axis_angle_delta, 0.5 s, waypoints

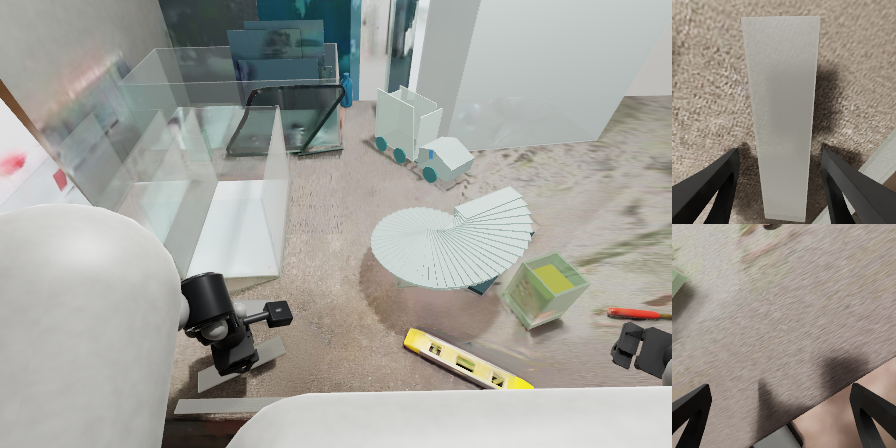R 270 -439 98, 35 -23 -91, -54 -84 0, 89. L 329 248 29, 1 0 -100, -91 -41 -1, 53. Base. Camera 65 58 650, 70 1 -71, -1 -100 -2

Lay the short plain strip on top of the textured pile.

right position: 0.0 0.1 0.0; rotation: 0.15 -0.75 0.64 0.3
left position: 0.0 -0.4 -0.8; rotation: -0.25 0.78 0.57 0.6; gripper: 5.5
base: 0.0 0.0 0.0
